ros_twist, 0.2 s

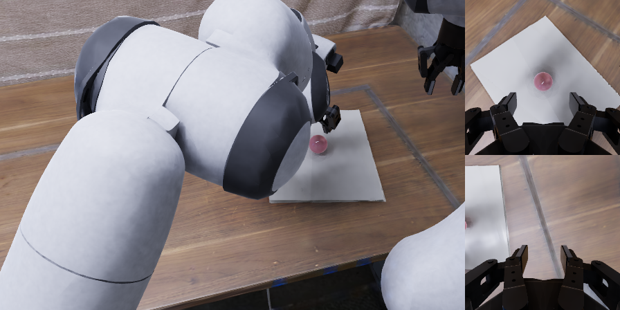R 511 -535 194, 0 0 -100, -29 -96 0, 43. L 556 -278 130, 27 -36 -89, -80 -60 0, 68. Camera -217 112 855, 69 -20 -70, -28 -96 0

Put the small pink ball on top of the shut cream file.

right_twist: {linear: {x: 0.000, y: 0.000, z: 0.000}, angular: {x: 0.00, y: 0.00, z: 0.00}}
right_gripper: {position: 0.043}
left_twist: {linear: {x: -0.002, y: -0.001, z: 0.001}, angular: {x: 0.00, y: 0.00, z: 0.00}}
left_gripper: {position: 0.068}
